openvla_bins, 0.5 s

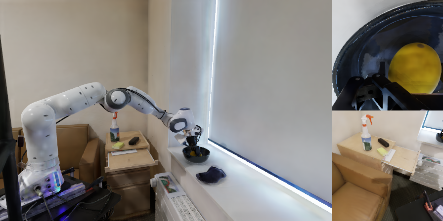R 204 311 1124, 25 93 26, -23 -20 95, 76. Camera 542, 2 -99 -14

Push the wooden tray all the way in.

127 127 128 128 128 128 216
